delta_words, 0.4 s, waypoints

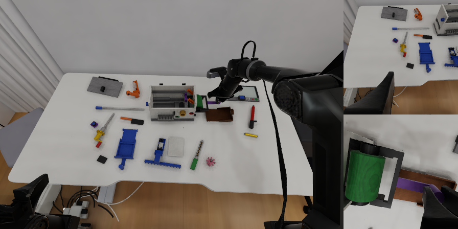R 213 592 462, -4 99 16, 96 -1 27, 16. L -305 344 72, 3 65 76, 100 2 -5, 100. Camera 684, 0 84 54, 100 0 0

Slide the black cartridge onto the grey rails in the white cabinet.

R left 41 tipaway 0 close 16 L right 0
